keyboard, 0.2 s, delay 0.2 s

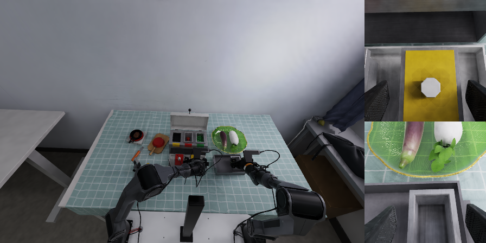R 355 780 449, -2 66 75, 100 1 2, 71. L 96 806 451, 1 80 60, 100 2 -5, 78. Camera 865, 2 71 70, 100 -2 0

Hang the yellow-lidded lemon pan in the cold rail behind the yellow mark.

R> x1 L> x1
